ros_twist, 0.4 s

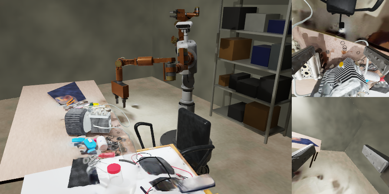R 190 -529 689, 100 3 3, 2 -89 46, 84. L 534 776 151, -1 0 -100, -64 77 0, 84. Base. Head 56 32. Camera 238 2393 798, 7 -94 -34, -100 -8 0

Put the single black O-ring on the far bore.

right_twist: {linear: {x: 0.000, y: 0.000, z: 0.000}, angular: {x: 0.00, y: 0.00, z: 0.00}}
right_gripper: {position: 0.084}
left_twist: {linear: {x: 0.016, y: 0.053, z: -0.083}, angular: {x: 0.02, y: -0.02, z: 0.01}}
left_gripper: {position: 0.033}
cmd_vel: {linear: {x: 0.000, y: 0.000}, angular: {z: 0.000}}
head: {pan: 0.00, tilt: 0.00}
